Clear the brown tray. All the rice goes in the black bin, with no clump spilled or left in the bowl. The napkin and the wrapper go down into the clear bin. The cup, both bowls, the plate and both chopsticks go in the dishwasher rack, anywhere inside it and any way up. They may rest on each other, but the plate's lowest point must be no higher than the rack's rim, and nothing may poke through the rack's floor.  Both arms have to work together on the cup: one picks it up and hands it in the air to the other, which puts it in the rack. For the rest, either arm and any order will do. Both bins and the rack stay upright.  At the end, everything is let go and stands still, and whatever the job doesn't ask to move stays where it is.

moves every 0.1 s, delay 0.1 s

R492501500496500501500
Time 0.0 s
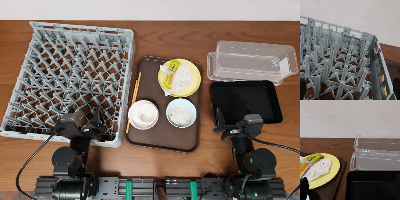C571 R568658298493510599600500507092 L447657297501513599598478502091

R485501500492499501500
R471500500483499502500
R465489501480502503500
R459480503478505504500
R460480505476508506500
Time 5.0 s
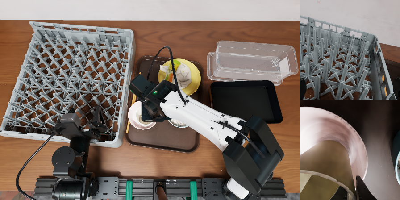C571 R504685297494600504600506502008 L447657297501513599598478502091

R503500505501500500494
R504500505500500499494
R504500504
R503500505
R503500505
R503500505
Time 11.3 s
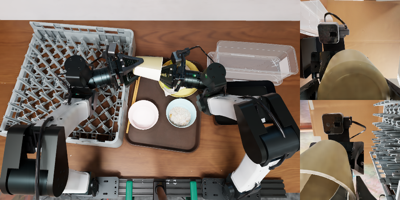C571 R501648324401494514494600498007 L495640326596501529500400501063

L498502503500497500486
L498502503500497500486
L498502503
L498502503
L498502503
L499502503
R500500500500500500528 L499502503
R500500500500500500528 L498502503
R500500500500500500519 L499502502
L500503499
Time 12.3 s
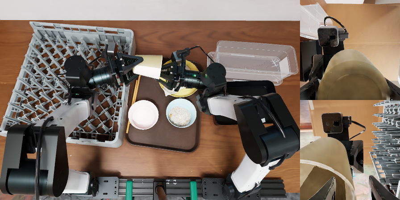C571 R501648324401494514494600499034 L494639327595501531500400500063

L500503497
L500503497
L501503496
L501503496
R511500498 L490503497
R522500497 L480503498
R536505500497506497500 L466505494505497507490
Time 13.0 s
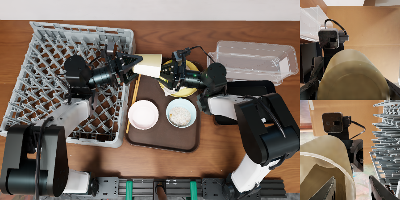C571 R503647325401494515494600499034 L493639328594500533500400500063

R543512500492510493500 L456507488510492515490
R533516505490518486500 L455501480522488523490
R522515512493523481500 L457492476534487529490
R515514519499524473500 L457496479536487534490
R513516525501522467500 L455504482533486536490
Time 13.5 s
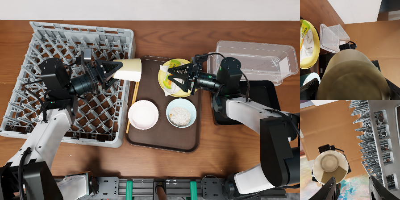C571 R517656327407516532508596473034 L475642324585517550522403495063

R511511531505516461500 L453507483529489540490
R511504534507511458500 L453508482524492542490
R513503533507506457500 L453506484520497546490
R513507532505502456500 L453497487520502549490
R514517530501497455510 L452491489519507551490
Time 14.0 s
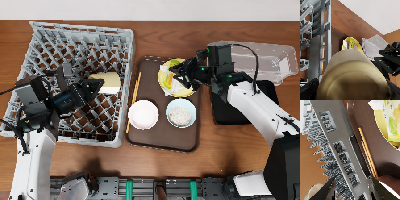C571 R520663334432563538547577457034 L457648315562542566566427485063

R514522528498493455510 L451491488516510551490
R514520527497490456512 L451494487511516549490
R514517527497488457507 L451496486506520547490
R512513524498488463507 L451498487501525544490
R511512521500490469500 L451500486498528542490
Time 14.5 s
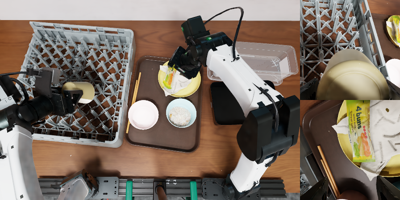C571 R524670340472594520584534458051 L437648308538568562592475471063

R509508515502494480500 L454504487497528538490
R507505511503497488500 L457507487496527535490
R505503506502499493500 L472514491497520524490
R502503504501499496500 L484519495499513514490
R501504503500499497500 L494513498500507505490
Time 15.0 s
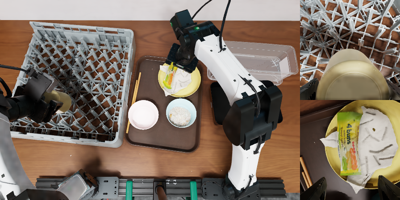C571 R526671344489598519592517465054 L421652303520586548583511445063

R500505502500500497500 L501511496499503499490
R500505502 L503506497499501497490
R500505502 L504505497500500496490
R500505502 L504505498500499495490
R499505502 L505504498500499495490
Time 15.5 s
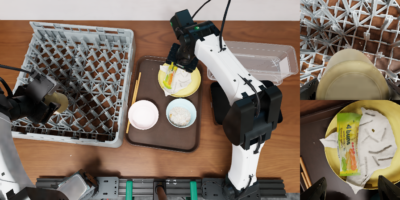C571 R526671344490598519592516465054 L419654303517587547579516441063

R499505502 L505503498500499495490
R499505502 L505503498500499495490
R499505502 L505503498500499495490
R499505502 L505503498500499495490
R499505501 L505503498500499495490
R499503500 L505502499500499495490
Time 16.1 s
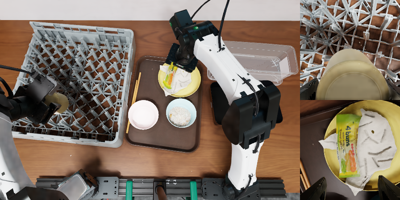C571 R526672344491598519593515465054 L419655302517587546579516441063

L504501500501499496490
L504500500501500496490
L503500500501500497490
L503499501
L503499500
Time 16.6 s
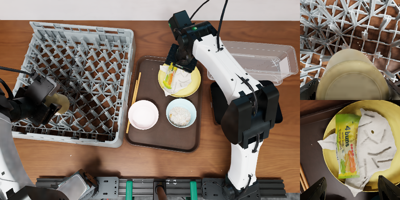C571 R526672344492598519593514465054 L420655302518587546580515441063

L503500500
L503500500
L503499501
L503499501
L503499501
L503499501
L503499501
L503499501
L502499501
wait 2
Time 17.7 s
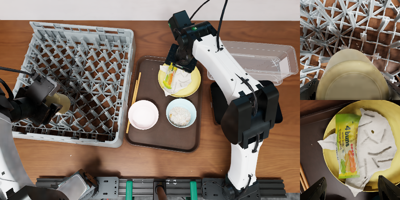C571 R526672344492598519593514465054 L420656302520586547580514441063

hold
hold
R499510501498499499500 L500504498498499499490
R497520501496498498500 L500509496497498498490
R496536501493498497500 L499517498493498497490
R494546501491497496500 L498524501490498496490
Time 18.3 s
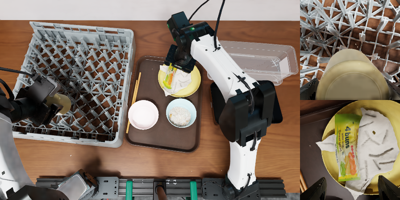C571 R526676345493598517593512465054 L421657302521586546580512441063

R494545502492497496500 L497529503488499496490
R495541502493497497500 L496531504488499497490
R496531503495497498500 L497531503491500499490
R496525504496498498500 L498532502495500501490
R497521503497498499500 L500533498496500501490
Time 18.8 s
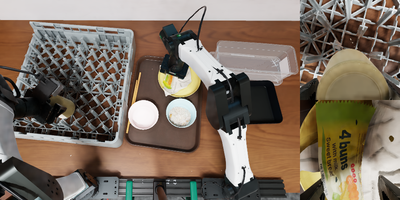C571 R524694346498600505594504466054 L419668303526589537581500442063

R497520501497498499500 L502534497496500501490
R499513500497498499500 L502531497496500500490
R499506500 L502527497496500500490
R500506498 L502517498497500501490
R500507497 L501510498497500501490
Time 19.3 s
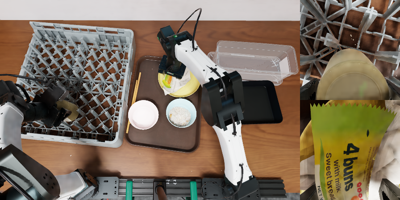C571 R522699347498600504594503466054 L419679303526590536581500442063

R501507496 L501505499
R501506496 L501504499
R501506496 L500504499
R501507496 L500504499
R501506496 L501504499
R501506496 L500504499
R501506496 L500504499
R501507496 L500504499
R501507496 L501504499
R501506496 L501504499
R501506496 L500504499
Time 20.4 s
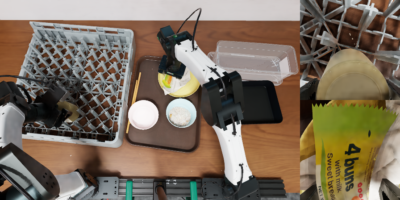C571 R522699347498600504594503466054 L420680303526590535581499442063

R501506496 L500503499
R501506497 L500503499
R501506496 L500503499
R501506497 L500503499
R501506497 L500503499
R501506497 L501503500
R501506497
R501506497
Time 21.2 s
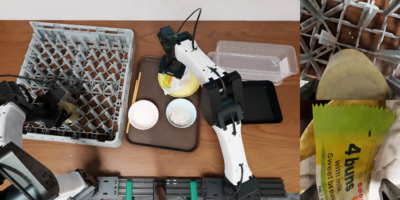C571 R522699347498600504594503466054 L420681303525591534581499442063

R501506497
R501506497
R501506497
R501506497
R501505497499500500482 L500500500500500500515
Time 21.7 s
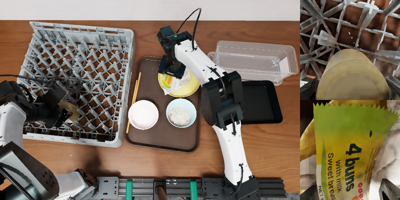C571 R522699347498600503594503467054 L420681303525591534581499442063

R501505497499500500482 L500500500500500500515
R500506496498500500491 L499500500500500500511
R500506495 L496500499
R499505495 L495500499
R499505495 L495500499
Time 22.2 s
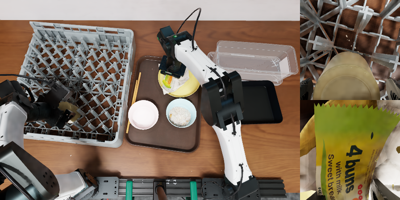C571 R523699347500600503595501467037 L421681303527590534580498441077

R499505495498500501486 L495501499
R499505495498500501486 L495500499
R500506495498500501491 L495500499
R501506495498501501493 L495501499
R501506495498501501493 L495501499
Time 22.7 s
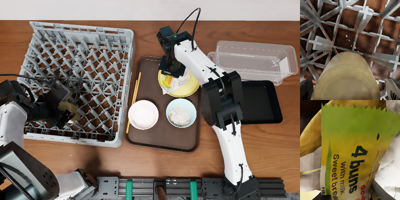C571 R523699347500600504595501468030 L421681303527590534580498441077

R501506495498501501493 L495501499
R501506495 L495491499
R501506495 L495481499
R501505495 L496458500
R501505495 L495435505503500503500
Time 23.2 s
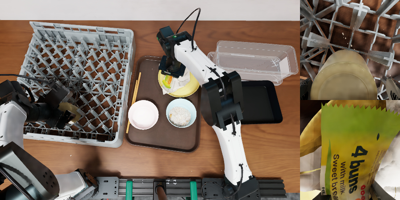C571 R523699347500600504595501468030 L422680301528591530581494441077

R501496495499501501490 L516437504508503506495
R501487496501501502490 L539449501510507509495
R501474496503501503504 L563472491508510507491
R501461496505501504500 L573492484504509505494
R500441499508505505490 L574505480502508504491
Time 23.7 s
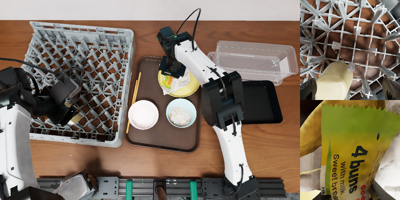C571 R523699346500600503595501468030 L437662301525591533573505432068

R499422501510509507490 L571506482502506505494
R498404504513513509504 L569506482502504505491
R496393508515516511500 L568506483503503506493
R511398512516523511490 L566507483503501506490
R528408513515529511490 L564507484503500506494
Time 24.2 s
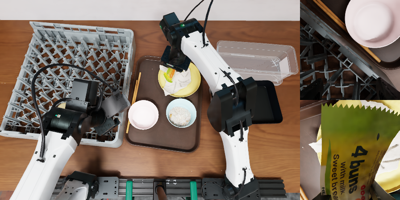C571 R523676346497599510591507459030 L472666293527591531554513417054

R551437513511535510504 L558507487503499506492
R570459515509539509500 L554508490503498506495
R579475512505540508490 L540502497505497504495
R578484509503540507490 L531493504506496502500
R575487508503539507504 L517486509506495499500
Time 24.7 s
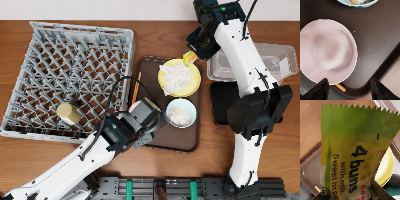C571 R546662352496598520564517425030 L496673284521593529544517412043

R574485508504539507500 L510485510506496498500
R575484508505539506490 L505486509505497498500
R575485510505539506490 L506486508505498498500
R568486511505536505504 L506486508504499497500
R563490512504533505500 L506486507504499497500
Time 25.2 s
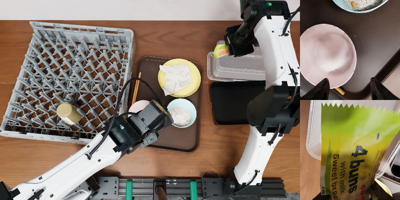C571 R578663356502598521519521404030 L498673285519593531547519414043

R546493508503526504490 L506486507504500497500
R534492506503520503490 L506486507504500497500
R518489503503513502504 L506486507504500497500
R509487503504508501500 L506486507504500497500
R505487501504505501490 L506486507504500497500
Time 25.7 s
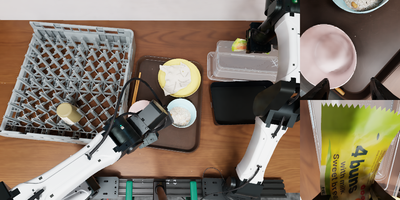C571 R594664359504598521492521403030 L498673285519593531547519414043

R504488501503504501490 L505488506503500498500
R503488499503503501504 L502492504
R503488501503502500500 L501495502
R502489499502502500490 L500497501
R502489499503502501490 L500497501
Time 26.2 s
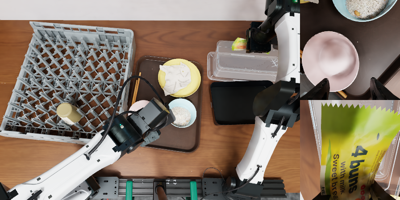C571 R594664359504598521491521403030 L500670287521592533547520414043

R503488500503503500504 L499497501
R502489498502502501500 L499498501
R503489498502502501490 L499498500
R503489499503502500490
R502489500503502500504
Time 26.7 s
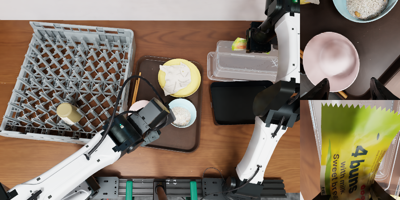C571 R594664359504598521491521403030 L500670287521592534547520414043

R502489498502502501500
R503489498502503501490
R503489498502503501490
R502489499503502500504
R502489500503502500500
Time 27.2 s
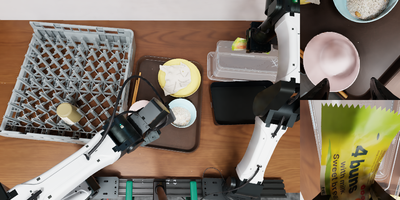C571 R594664359504598521491521403030 L500670287521592534548520414043

R502489498502502501490
R503489498502502501490
R503489498502502501504
R502489500503502500500
R503488500503502500490
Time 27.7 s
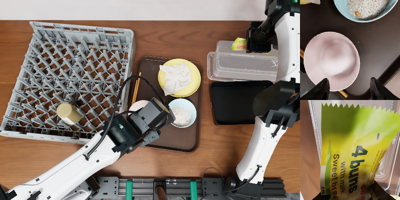C571 R594664359504598521491521403030 L500669287521592534548521414043

R502489498502502501490
R503489498502502501504
R502499499500502501500 L500509501498500503500
R502508499498502501490 L501518501495500505500
R502525499494502502490 L501535501490500510500
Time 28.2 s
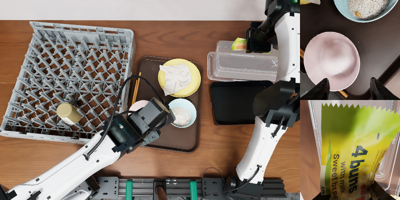C571 R594664359504598520491521403030 L500670287521592534547521414043

R502539497490503503504 L501549501486500514500
R502542497490503503500 L501551500486500514500
R503536499492502502490 L501548500487500513500
R503528500495502502490 L501538501489500510500
R503525501496502501504 L501533502491500508500
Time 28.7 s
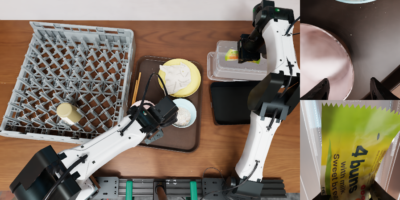C571 R594683358501600505490505401030 L500687287503598518544515412043

R503521501497502501500 L500528501492500506500
R503519502497502501490 L498527501492500505500
R503508504 L498520500494500503500
R504497505502502500504 L499513499496500502500
R504489505503503500517 L501508499497500500460
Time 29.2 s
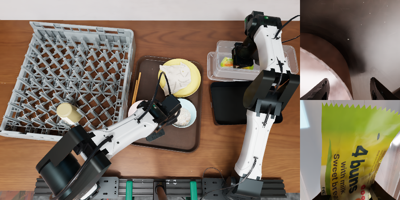C571 R593696357500600496490496401030 L499695288495599511543512411043

R504487506504503500516 L501508499497500500460
R504489504503502500510 L499509498497500500482
R503491502502502500500 L498511495496500500500
R503491502502502500500 L498511494496500500500
R503491503503502500500 L498511494495500500500
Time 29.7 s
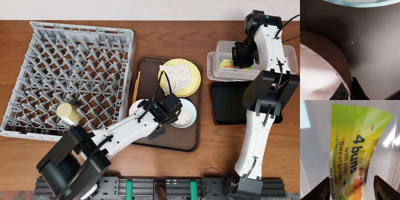C571 R593695358500600498490498401045 L500694289495599513543514411004

R504491503503502500500 L498511494495500500497
R503491502502502500500 L498511494495500500497
R503481501503502500500 L498511494495500500497
R503471503506503499500 L498511494495500500497
R504450503510503499500 L499501493495500500497
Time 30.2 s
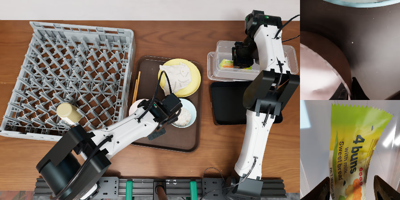C571 R593695358500600497490497401045 L500694289495599513543514411004

R504430504514502498500 L499491493495500500497
R503409504519502497500 L502467495496500500497
R503399502522502497500 L505446499
R491415496520492496500 L511426504502499496497
R480435490515482495500 L513417505504499494497
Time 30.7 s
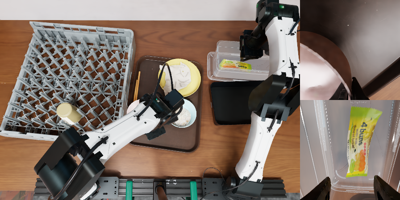C571 R594674359503599514491514401045 L499683287490599506542509410003

R470462485509472494505 L496425506504497495497
R462479485506465493505 L480436508504494496497
R460487484504462492505 L453463511504490497497
R461487483504461492500 L437484515505488498497
R462484484505460492500 L423500511503487500497
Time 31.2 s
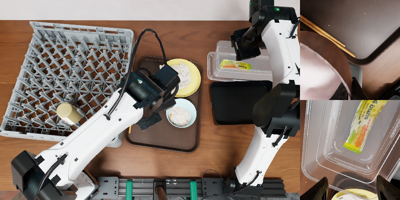C571 R581667355502598522527520406051 L491657291494599510551511415003

R462482485506460492500 L419509508501489502497
R462481485507460492506 L419511509501490503497
R462483485506460492506 L420510508502491503497
R463484484506460492505 L421510508502491503497
R463485485506460492500 L421510507501492503497
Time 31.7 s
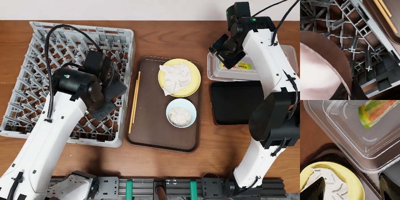C571 R565669349499597523571517432058 L457657297492599513571515431003

R463485485506460493500 L422511507500493503497
R463485486506460493500 L424512506499493502497
R464485486506460493505 L425514507499493501497
R464485486506460493505 L426513510499493500497
R470484488506467495500 L431508513501493500497
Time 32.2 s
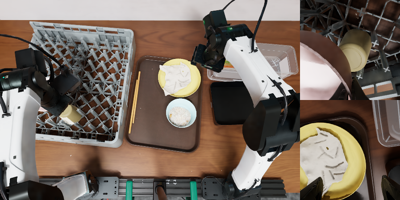C571 R549671344496597522597509477063 L421660301486598513583519447003

R477483490506473496500 L435505515503493500497
R488482494506483499500 L452504513502496500497
R495481497506491500500 L466504510502497499497
R499480498506496501500 L484502508
R500480498506498502500 L493501506
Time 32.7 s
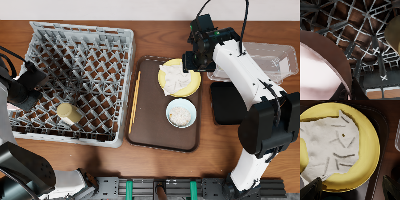C571 R542672341494597522600505504064 L398662305483598513588521457003

R499480498505499502500 L498501506
R499480498505499502500 L499502505
R499480498505499502500 L499502505
R500480498505499502500 L499502505
R499480498505500502500 L499502505
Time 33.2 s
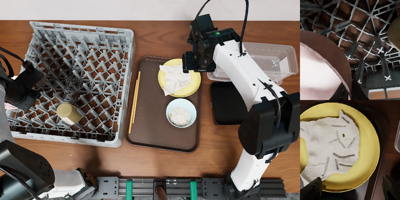C571 R542672341494597522600505505064 L398662305483598513588521457003

R499480498505500502500 L499502505
R500480498505500502500 L499502504
R499480498505500502500 L499502504
R499480498505500502500 L499502503
R499480498505500502500 L499501503
R499480498505500502500 L499501503
R499480498505500502500 L499501503
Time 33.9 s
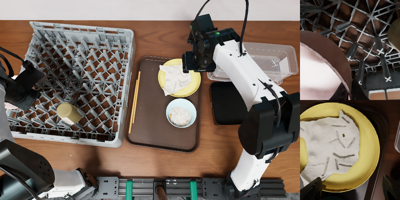C571 R542672341494597522600505505064 L398662305484598514588521457003

R499483498504500502500 L498501503
R499490499 L499501503
R500498499 L499501502
L499501502
hold
